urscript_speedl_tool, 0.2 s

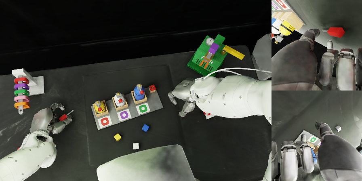R 168 928 253, 5 96 -28, 32 -28 -91, 40, tips -55 -70 201, -52 -119 200, -27 -76 100, -7 -79 93, 14 -82 85. L -289 999 248, 45 80 39, -68 2 73, 34, tips -48 73 196, -46 116 196, -26 77 98, -6 78 94, 16 80 88. Camera 1028, 0 94 33, 100 0 0

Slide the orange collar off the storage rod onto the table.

speedl(in_tool([0.000, 0.000, 0.000, 0.00, 0.00, 0.00]), a=5) # right
rq_move(141) # right
set_thumb([0.000, 0.000, 0.000]) # right
set_index([0.000, 0.000, 0.000]) # right
set_middle([0.000, 0.000, 0.000]) # right
set_ring([0.000, 0.000, 0.000]) # right
set_little([0.000, 0.000, 0.000]) # right
speedl(in_tool([-0.051, 0.006, -0.011, 0.13, 0.32, -0.37]), a=5) # left
rq_move(125) # left
set_thumb([-0.012, -0.026, 0.006]) # left
set_index([-0.012, 0.033, 0.007]) # left
set_middle([0.000, 0.000, 0.000]) # left
set_ring([0.000, 0.000, 0.000]) # left
set_little([0.000, 0.000, 0.000]) # left
